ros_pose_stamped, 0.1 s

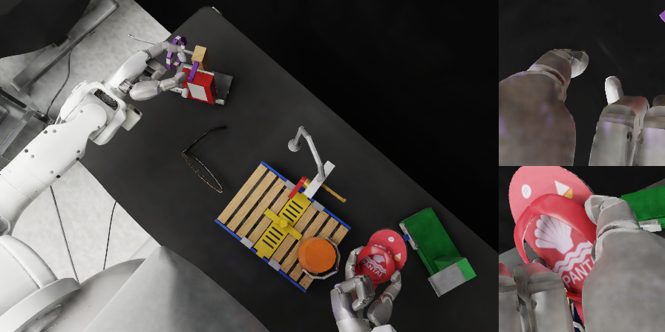R 424 -203 193, 100 6 6, 4 -95 31, 59, tips -48 -67 199, -51 -147 198, -19 -80 96, 0 -82 92, 20 -87 81. L 439 388 260, 71 -67 -21, 68 73 -4, 26, tips -42 83 195, -40 115 196, -17 78 100, 1 80 93, 21 83 84. Camera 261 25 998, 15 14 -98, 68 -73 0
right_pose: {position: {x: 0.4239, y: -0.2027, z: 0.1931}, orientation: {x: 0.673, y: 0.127, z: 0.723, w: 0.092}}
right_gripper: {position: 0.0591}
right_thumb: {thumb_x: -0.0484, thumb_y: -0.0674, thumb_z: 0.1988}
right_index: {index_x: -0.0514, index_y: -0.1469, index_z: 0.1979}
right_middle: {middle_x: -0.0192, middle_y: -0.0797, middle_z: 0.0963}
right_ring: {ring_x: 0.0002, ring_y: -0.0822, ring_z: 0.0924}
right_little: {little_x: 0.0201, little_y: -0.0875, little_z: 0.0808}
left_pose: {position: {x: 0.4386, y: 0.3884, z: 0.2601}, orientation: {x: 0.274, y: 0.727, z: -0.246, w: 0.580}}
left_gripper: {position: 0.0259}
left_thumb: {thumb_x: -0.0423, thumb_y: 0.0829, thumb_z: 0.1954}
left_index: {index_x: -0.0401, index_y: 0.1154, index_z: 0.1958}
left_middle: {middle_x: -0.0167, middle_y: 0.0784, middle_z: 0.1004}
left_ring: {ring_x: 0.0011, ring_y: 0.0798, ring_z: 0.0929}
left_little: {little_x: 0.0208, little_y: 0.0826, little_z: 0.0844}

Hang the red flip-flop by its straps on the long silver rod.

right_pose: {position: {x: 0.4245, y: -0.1992, z: 0.1983}, orientation: {x: 0.657, y: 0.127, z: 0.737, w: 0.097}}
right_gripper: {position: 0.0457}
right_index: {index_x: -0.0518, index_y: -0.1477, index_z: 0.1977}
left_pose: {position: {x: 0.4398, y: 0.3776, z: 0.2614}, orientation: {x: 0.291, y: 0.726, z: -0.250, w: 0.570}}
left_gripper: {position: 0.0282}
left_thumb: {thumb_x: -0.0420, thumb_y: 0.0836, thumb_z: 0.1951}
left_index: {index_x: -0.0400, index_y: 0.1151, index_z: 0.1957}
left_ring: {ring_x: 0.0012, ring_y: 0.0797, ring_z: 0.0929}
